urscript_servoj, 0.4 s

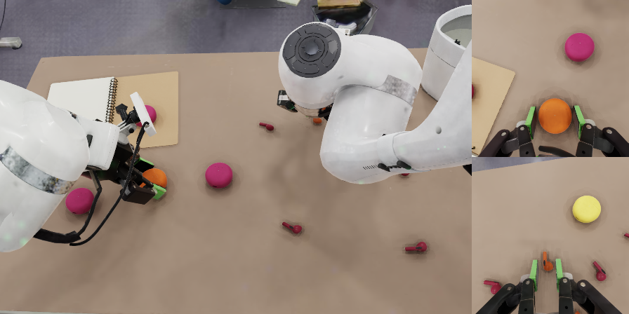R joints 37 24 -2 -109 -44 150 80, 613 -44 33, 52 -8 -85, -15 -99 1, 28. L joints -27 -6 11 -150 -64 158 103, 464 250 14, 26 -45 -86, -87 -50 0, 55. Camera -12 18 694, 61 10 -78, 7 -99 -8
servoj([0.6398, 0.4192, -0.0315, -1.9008, -0.7693, 2.6175, 1.3931]) # right
rq_move(168) # right
servoj([-0.4684, -0.0963, 0.1861, -2.6264, -1.1238, 2.7524, 1.7937]) # left
rq_move(85) # left

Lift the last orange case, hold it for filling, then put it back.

servoj([0.6507, 0.4497, -0.0498, -1.9039, -0.8014, 2.6529, 1.4313]) # right
rq_move(175) # right
servoj([-0.4594, -0.1375, 0.1859, -2.6337, -1.0412, 2.7387, 1.7160]) # left
rq_move(60) # left
